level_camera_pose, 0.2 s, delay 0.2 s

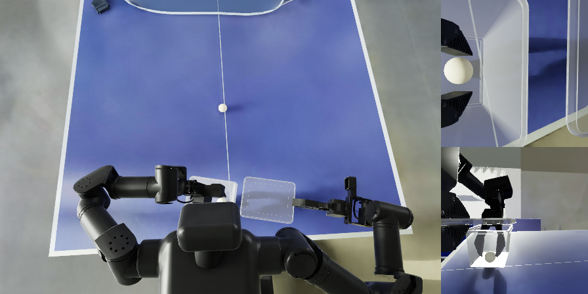R 267 1105 141, -99 6 15, 6 100 -1, 9. L -13 1243 158, 49 87 -9, -15 -1 -99, 52. Camera 1277, -1 95 31, 100 1 0
R567776285401506515506600499009 L497811290549587491485499401052

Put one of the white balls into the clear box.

R567776285401507515507600499000 L493796291549587492485500401052
